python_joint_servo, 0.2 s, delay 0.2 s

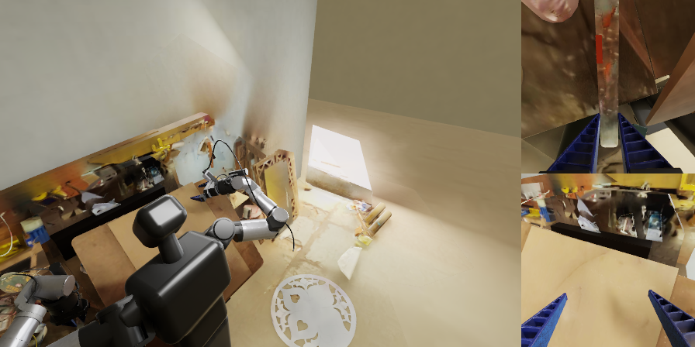R joints 43 -61 -72 -122 -125 50 -125, 341 -420 275, 90 35 -27, 37 -93 4, 103. L joints -50 80 -34 -121 84 88 60, 346 261 35, 16 -8 -98, -40 -92 1, 25. Camera -577 348 1082, 47 -72 -52, -84 -55 0
right.servo_j([0.753, -1.056, -1.251, -2.132, -2.190, 0.871, -2.184])
right.gripper.move(0.103)
left.servo_j([-0.879, 1.399, -0.589, -2.106, 1.471, 1.539, 1.052])
left.gripper.move(0.025)

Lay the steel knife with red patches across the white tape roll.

left.servo_j([-0.937, 1.385, -0.583, -2.280, 1.472, 1.654, 0.397])
left.gripper.move(0.000)
